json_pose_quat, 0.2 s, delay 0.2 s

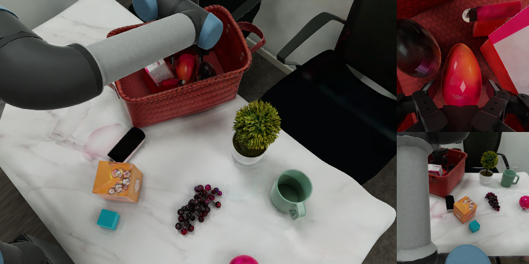R 727 83 51, -20 -16 -97, -63 77 0, 74. Camera 241 -376 896, 34 29 -89, 64 -76 0
{"arm": {"position": [0.727, 0.083, 0.051], "rotation": [0.121, 0.335, -0.934, 0.041], "gripper": 0.074}}

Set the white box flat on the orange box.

{"arm": {"position": [0.712, 0.092, 0.172], "rotation": [0.092, 0.369, -0.924, 0.048]}}
